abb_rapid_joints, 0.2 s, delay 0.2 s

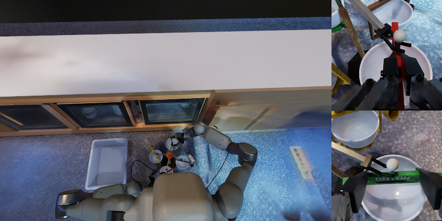R joints -1 50 -62 74 34 -1 -51, 458 -38 229, -8 68 -72, 99 13 0, 62. L joints 49 -24 56 -119 -29 -1 -13, 220 26 226, 40 -72 -56, -87 -49 0, 6. Camera 37 43 1508, 50 -3 -87, -5 -100 1
T_ROB_R: MoveAbsJ [-1.2,49.5,-62.1,74.1,34.0,-0.9,-50.6], vmax, fine, tool0;
T_ROB_R: g_MoveTo 61.8;
T_ROB_L: MoveAbsJ [49.1,-23.7,55.6,-119.3,-29.3,-1.3,-13.0], vmax, fine, tool0;
T_ROB_L: g_MoveTo 5.9;

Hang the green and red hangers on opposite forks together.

T_ROB_R: MoveAbsJ [-2.0,49.1,-62.4,75.0,33.7,-1.1,-49.7], vmax, fine, tool0;
T_ROB_R: g_MoveTo 20.9;
T_ROB_L: MoveAbsJ [48.7,-24.6,55.4,-117.9,-29.7,-1.2,-12.6], vmax, fine, tool0;
T_ROB_L: g_MoveTo 0.0;
